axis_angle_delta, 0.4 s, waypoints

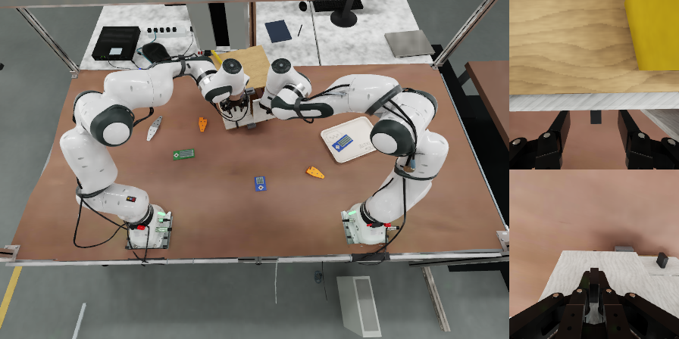R 497 -77 219, 23 6 -97, -30 96 -1, 12. L 493 101 215, 20 6 -98, 26 -97 0, 55. Camera -274 -8 1192, 41 1 -91, -1 -100 -2

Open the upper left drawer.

right position: -8.8 -2.6 0.0; rotation: 0.62 -0.44 -0.65 1.8; gripper: 0.0
left position: 1.0 0.1 0.4; rotation: 0.24 -0.92 0.32 2.9; gripper: 2.4
